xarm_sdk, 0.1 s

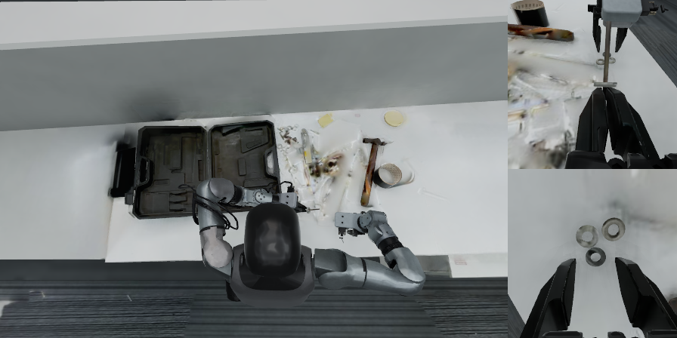R 136 -290 20, 2 15 -99, 99 -14 0, 35. L 181 -119 81, -14 -93 -33, -99 14 1, 3. Camera -2 44 1022, 33 2 -94, 3 -100 -1
right.set_servo_cartesian([136.4, -290.2, 19.8, -179.7, -8.4, 81.9])
right.set_gripper_position(361)
left.set_servo_cartesian([180.8, -119.2, 81.4, 178.4, -70.8, -96.6])
left.set_gripper_position(32)

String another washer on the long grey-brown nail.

right.set_servo_cartesian([134.4, -293.0, 14.6, -179.7, -8.1, 81.8])
right.set_gripper_position(367)
left.set_servo_cartesian([180.5, -119.1, 81.4, 178.3, -70.8, -96.6])
left.set_gripper_position(0)
